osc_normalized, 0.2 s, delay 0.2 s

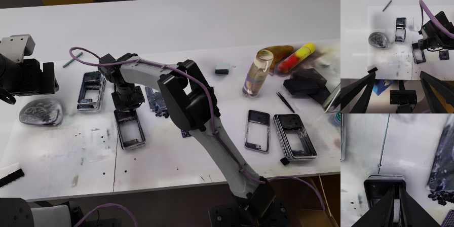R 414 91 34, 19 4 -98, 24 -97 1, 9. L 270 273 320, 47 0 -88, 1 -100 0, 90. Camera -120 1 702, 59 -7 -80, -12 -99 0

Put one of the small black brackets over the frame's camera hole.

[0.000, 0.000, 0.000, 0.000, 0.000, 0.000, 0.46, 0.000, 0.000, 0.000, 0.000, 0.000, 0.000, -1.00]
